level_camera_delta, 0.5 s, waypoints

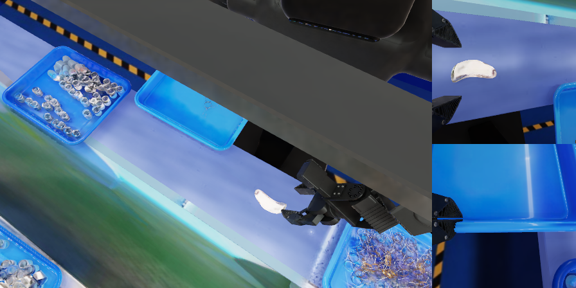R -172 838 720, 14 93 -33, -81 30 50, 3. L 203 758 176, -38 89 26, 58 1 82, 70. Camera 867, 0 91 42, 100 0 0

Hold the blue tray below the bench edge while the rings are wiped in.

R425500365499502500497 L500500500500500500501
